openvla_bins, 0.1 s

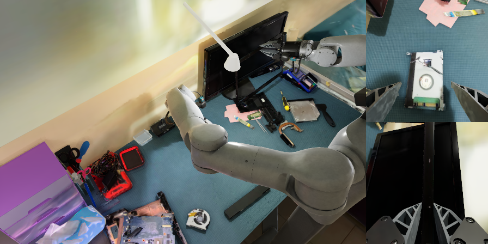R 331 -309 1246, -89 -18 42, -15 -75 -64, 16. L 68 13 1292, 32 34 89, 67 58 -46, 77. Camera 1063, 0 -62 -78

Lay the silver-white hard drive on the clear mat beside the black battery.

128 128 128 128 128 128 0 129 129 127 127 131 135 255
